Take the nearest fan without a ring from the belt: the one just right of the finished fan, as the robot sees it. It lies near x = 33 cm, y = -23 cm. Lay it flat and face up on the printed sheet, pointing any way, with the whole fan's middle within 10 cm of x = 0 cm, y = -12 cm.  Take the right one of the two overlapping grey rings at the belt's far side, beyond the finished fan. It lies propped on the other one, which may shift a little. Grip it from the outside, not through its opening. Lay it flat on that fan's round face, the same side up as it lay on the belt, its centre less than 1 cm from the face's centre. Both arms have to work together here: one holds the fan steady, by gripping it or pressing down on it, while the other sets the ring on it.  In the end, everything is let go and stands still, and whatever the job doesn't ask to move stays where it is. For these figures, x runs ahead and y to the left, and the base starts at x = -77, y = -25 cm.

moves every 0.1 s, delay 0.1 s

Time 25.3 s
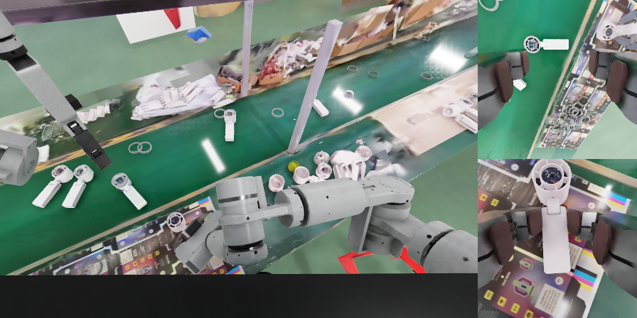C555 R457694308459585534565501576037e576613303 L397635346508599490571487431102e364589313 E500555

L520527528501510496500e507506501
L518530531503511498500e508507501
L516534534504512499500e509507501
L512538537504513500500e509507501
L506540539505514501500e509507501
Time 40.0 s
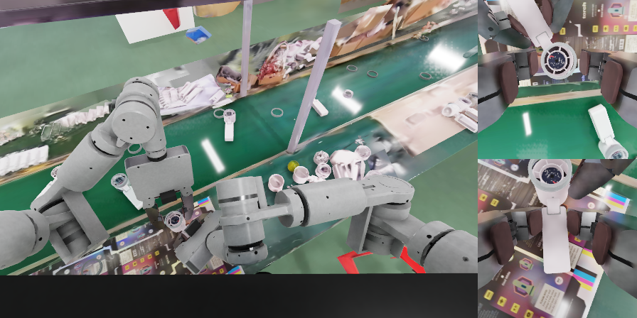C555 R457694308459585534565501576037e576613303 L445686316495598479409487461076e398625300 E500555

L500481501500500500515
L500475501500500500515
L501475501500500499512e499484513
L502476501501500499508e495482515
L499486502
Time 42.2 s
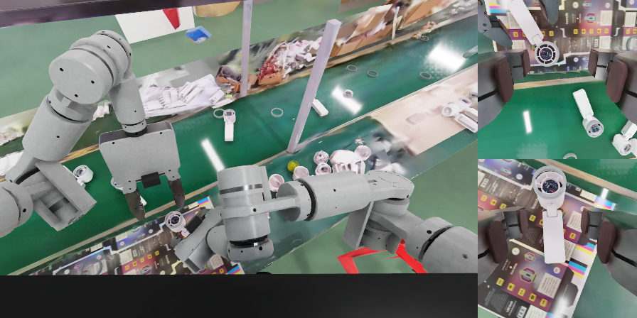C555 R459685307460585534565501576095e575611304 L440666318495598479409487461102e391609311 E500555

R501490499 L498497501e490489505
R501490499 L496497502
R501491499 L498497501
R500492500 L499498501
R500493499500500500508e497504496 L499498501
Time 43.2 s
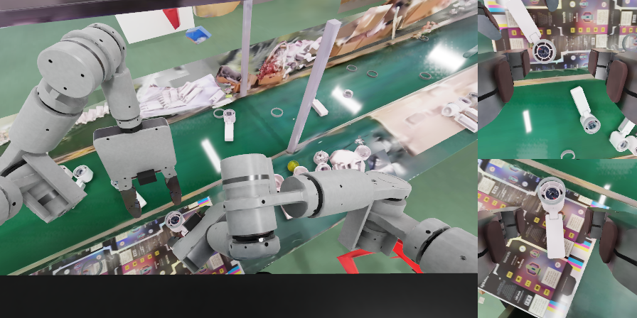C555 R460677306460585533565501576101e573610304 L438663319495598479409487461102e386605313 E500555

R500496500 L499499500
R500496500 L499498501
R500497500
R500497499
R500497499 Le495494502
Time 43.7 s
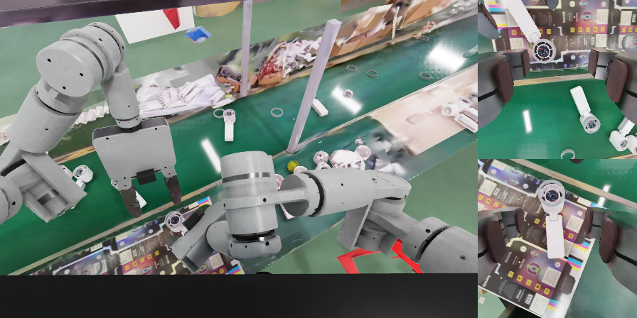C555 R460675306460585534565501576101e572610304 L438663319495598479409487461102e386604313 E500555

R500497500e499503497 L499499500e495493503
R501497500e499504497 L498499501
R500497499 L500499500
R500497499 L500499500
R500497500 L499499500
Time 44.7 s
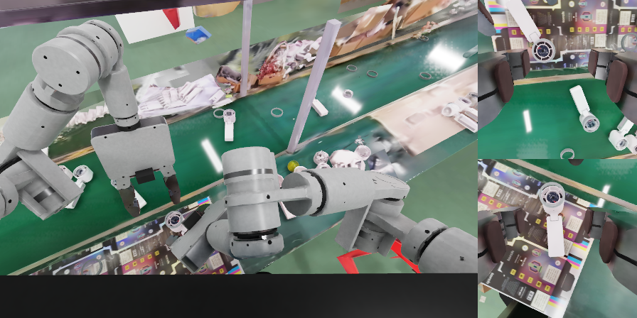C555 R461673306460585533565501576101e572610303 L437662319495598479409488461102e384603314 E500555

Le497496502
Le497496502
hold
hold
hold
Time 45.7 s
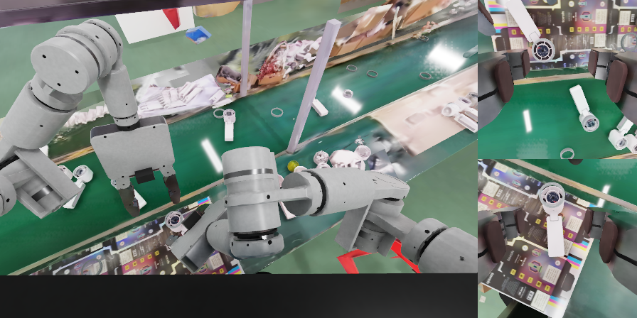C555 R461673306460585533565501576101e572610303 L437662319495598480409488461102e384602314 E500555

hold
hold
hold
hold
hold
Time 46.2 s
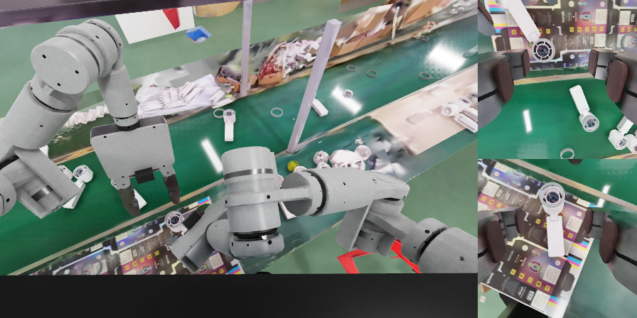C555 R461673306460585533565501576101e572610303 L437662319495598480409488461102e384602314 E500555

done
